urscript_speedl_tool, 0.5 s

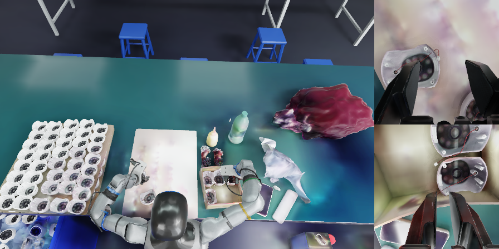R 263 1075 422, -9 99 5, 8 -4 100, 13. L -196 1100 446, 28 81 51, 89 -2 -46, 48. Camera 1180, 2 82 57, 100 -2 0

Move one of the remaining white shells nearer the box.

speedl(in_tool([0.000, 0.000, 0.000, 0.00, 0.00, 0.00]), a=5) # right
rq_move(215) # right
speedl(in_tool([-0.021, -0.004, 0.022, 0.02, 0.00, 0.00]), a=5) # left
rq_move(208) # left
